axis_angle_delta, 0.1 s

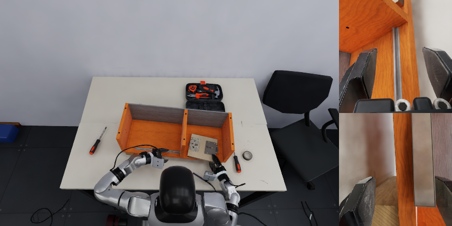R 252 -210 60, 93 31 -19, 22 -6 97, 61. L 257 35 111, 32 -85 -42, -73 6 -68, 49. Camera -114 48 1094, 54 -3 -84, -2 -100 2

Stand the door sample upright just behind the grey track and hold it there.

right position: -1.0 0.0 -0.6; rotation: -0.26 0.72 0.64 1.9; gripper: 5.8
left position: -0.5 -0.2 -0.1; rotation: -0.07 -0.98 -0.20 3.4; gripper: 5.0
